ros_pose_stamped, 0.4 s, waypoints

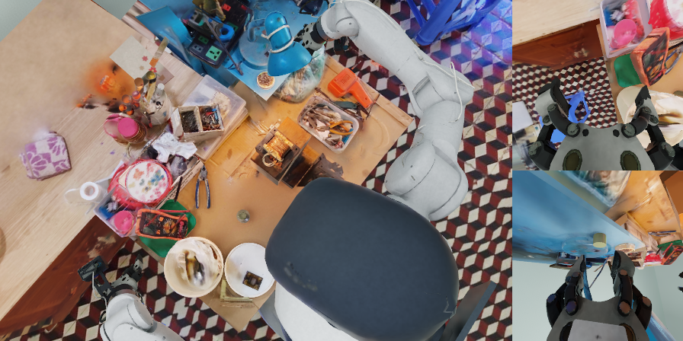R 449 -490 266, 41 29 -87, -58 82 0, 49. L 461 350 246, 56 -14 -82, -27 -96 -2, 121. Camera 206 38 1420, 10 -13 -99, -80 -60 0
right_pose: {position: {x: 0.4486, y: -0.4903, z: 0.2665}, orientation: {x: -0.293, y: 0.920, z: 0.079, w: 0.247}}
right_gripper: {position: 0.0487}
left_pose: {position: {x: 0.4610, y: 0.3496, z: 0.2463}, orientation: {x: 0.944, y: -0.136, z: 0.301, w: 0.030}}
left_gripper: {position: 0.1206}

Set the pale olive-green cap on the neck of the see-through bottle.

right_pose: {position: {x: 0.4652, y: -0.4772, z: 0.2217}, orientation: {x: -0.293, y: 0.920, z: 0.081, w: 0.247}}
right_gripper: {position: 0.0480}
